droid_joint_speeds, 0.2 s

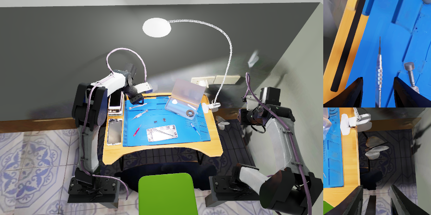R joints -13 60 52 -53 -7 -12, 252 -348 176, 49 1 -87, 1 -100 -1, 31. L joints -16 124 93 -45 18 48, 433 127 57, 15 -37 -92, -92 -39 1, 35. Camera -179 45 891, 56 -3 -83, -2 -100 3

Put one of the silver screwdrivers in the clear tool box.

[0.00, 0.00, 0.00, 0.00, 0.00, 0.00, 0.66, 0.02, 0.03, -0.12, 0.16, 0.01, 0.04, 0.61]
